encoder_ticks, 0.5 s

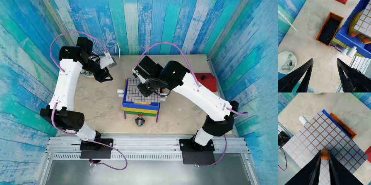R joints 58 100 120 -82 8 14, 226 14 309, 35 32 -88, 67 -74 0, 16. L joints -6 94 110 -87 24 52, 322 206 294, 25 -44 -86, -88 -48 -1, 59. Camera -108 22 852, 49 3 -87, 1 -100 -2
2708,3185,3408,1117,2134,2211,16,1985,3112,3298,1054,2323,2641,59

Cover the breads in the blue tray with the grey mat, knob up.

2718,3187,3383,1154,2161,2247,0,1985,3112,3298,1054,2323,2641,58
